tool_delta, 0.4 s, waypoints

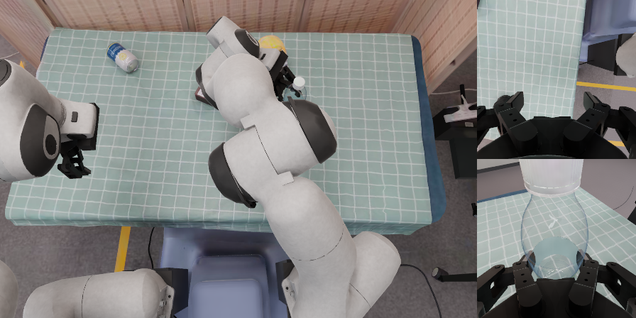R 156 936 502, 70 61 -37, -47 0 -88, 58. L -364 741 267, 1 100 0, 5 0 -100, 85. Camera 1071, -1 95 32, 100 1 0

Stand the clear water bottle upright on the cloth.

R486500511500500500461 L500500500500500500500
